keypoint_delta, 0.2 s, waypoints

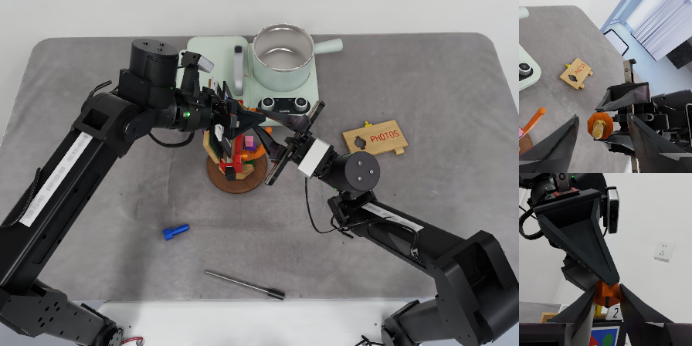R -1 549 356, -83 -34 44, 54 -33 77, 22. L -12 541 357, 85 46 25, 51 -59 -63, 43. Camera 873, 0 91 42, 100 0 0

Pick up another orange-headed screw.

R500500499512493518488507485 L502502502501499494497506499
